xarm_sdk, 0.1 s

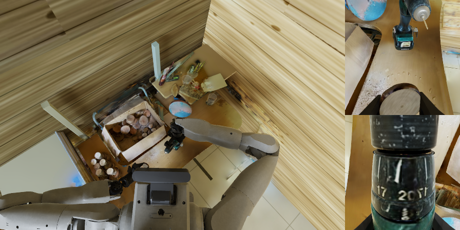R 448 -65 284, -2 -1 -100, 58 82 -2, 48. L 274 122 269, 66 -62 -42, -67 -74 4, 37. Camera 65 -25 1414, 43 -1 -90, 2 -100 2
right.set_servo_cartesian([448.5, -65.1, 283.8, -179.1, -0.7, 144.7])
right.set_gripper_position(456)
left.set_servo_cartesian([274.0, 121.9, 269.3, 174.6, -64.8, -37.5])
left.set_gripper_position(349)

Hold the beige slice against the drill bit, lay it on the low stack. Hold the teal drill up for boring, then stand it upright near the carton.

right.set_servo_cartesian([447.2, -65.2, 269.4, -179.2, -0.5, 145.0])
right.set_gripper_position(49)
left.set_servo_cartesian([273.7, 151.8, 268.8, 177.0, -55.7, -39.5])
left.set_gripper_position(0)
